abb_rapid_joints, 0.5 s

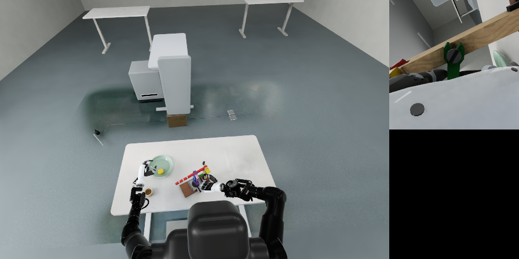R joints 71 -25 -15 81 98 -6 -4, 466 -32 139, 90 43 0, -19 39 -90, 12, tips -26 120 184, -32 160 204, -38 125 157, -59 130 148, -79 136 140. L joints -26 18 -66 -39 71 10 -32, 556 316 178, 59 -81 -5, 79 56 26, 42, tips 9 111 197, 11 185 203, 23 127 151, 45 133 146, 66 138 140. Camera -45 34 1238, 65 -2 -76, -5 -100 -2
T_ROB_R: MoveAbsJ [71.2,-25.3,-15.1,80.8,98.0,-6.0,-4.3], vmax, fine, tool0;
T_ROB_R: g_MoveTo 12.3;
T_ROB_R: Set_thumb [-26.0,120.1,183.6];
T_ROB_R: Set_index [-32.3,159.6,204.3];
T_ROB_R: Set_middle [-38.2,124.8,157.0];
T_ROB_R: Set_ring [-58.6,130.3,148.2];
T_ROB_R: Set_little [-78.9,136.4,140.3];
T_ROB_L: MoveAbsJ [-26.4,17.6,-65.9,-39.2,71.4,9.8,-32.0], vmax, fine, tool0;
T_ROB_L: g_MoveTo 41.6;
T_ROB_L: Set_thumb [9.4,110.8,196.7];
T_ROB_L: Set_index [10.8,185.3,202.9];
T_ROB_L: Set_middle [22.9,127.2,150.8];
T_ROB_L: Set_ring [44.6,132.9,145.6];
T_ROB_L: Set_little [65.9,137.6,140.2];

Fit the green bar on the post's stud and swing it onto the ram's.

T_ROB_R: MoveAbsJ [75.2,-22.8,-17.6,85.1,95.9,-10.9,8.3], vmax, fine, tool0;
T_ROB_R: g_MoveTo 0.0;
T_ROB_R: Set_thumb [-26.0,119.9,183.7];
T_ROB_L: g_MoveTo 45.4;
T_ROB_L: Set_thumb [9.5,111.2,196.7];
T_ROB_L: Set_index [10.9,185.0,202.9];
